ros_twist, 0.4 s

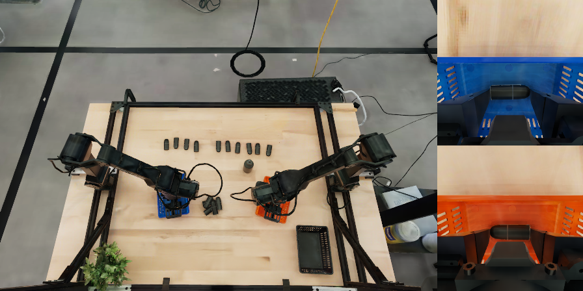R -68 -201 20, 0 0 -100, -95 30 0, 51. L -55 182 17, 1 1 -100, 99 15 1, 51. Camera -292 8 1031, 41 0 -91, 0 -100 0

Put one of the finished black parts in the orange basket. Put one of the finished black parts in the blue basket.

right_twist: {linear: {x: 0.000, y: 0.001, z: 0.000}, angular: {x: 0.00, y: 0.00, z: 0.00}}
right_gripper: {position: 0.070}
left_twist: {linear: {x: 0.001, y: -0.003, z: 0.001}, angular: {x: -0.01, y: -0.01, z: 0.00}}
left_gripper: {position: 0.070}
